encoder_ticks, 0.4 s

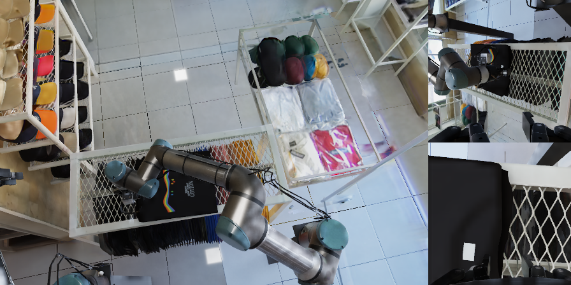R joints 145 -37 56 -109 -90 53, 361 259 641, 0 0 -100, -2 100 0, 44. L joints 107 -104 94 -75 -130 17, 360 550 1045, 13 -64 -76, 1 76 -64, 49. Camera -63 -19 2039, 39 -8 -92, -20 -98 0
3696,1624,2682,812,1023,2655,44,3271,864,3119,1192,564,2237,49

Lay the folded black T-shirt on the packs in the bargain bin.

3696,1632,2688,806,1023,2667,44,3271,864,3119,1192,564,2237,50
